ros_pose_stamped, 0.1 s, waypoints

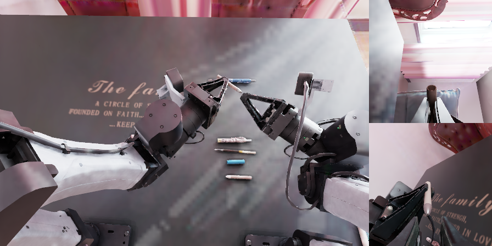R 295 -118 175, 61 79 -1, 52 -41 -75, 21. L 329 -62 177, 79 -61 -1, 1 -1 100, 7. Camera 59 -11 557, 41 6 -91, 7 -100 -3
right_pose: {position: {x: 0.2953, y: -0.1180, z: 0.1746}, orientation: {x: -0.711, y: -0.021, z: -0.447, w: 0.542}}
right_gripper: {position: 0.0212}
left_pose: {position: {x: 0.3294, y: -0.0621, z: 0.1766}, orientation: {x: 0.639, y: 0.312, z: 0.310, w: 0.631}}
left_gripper: {position: 0.0066}

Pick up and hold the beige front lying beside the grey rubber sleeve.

right_pose: {position: {x: 0.2956, y: -0.1182, z: 0.1746}, orientation: {x: -0.711, y: -0.019, z: -0.447, w: 0.542}}
right_gripper: {position: 0.0219}
left_pose: {position: {x: 0.3202, y: -0.0709, z: 0.1743}, orientation: {x: 0.633, y: 0.323, z: 0.305, w: 0.634}}
left_gripper: {position: 0.0000}
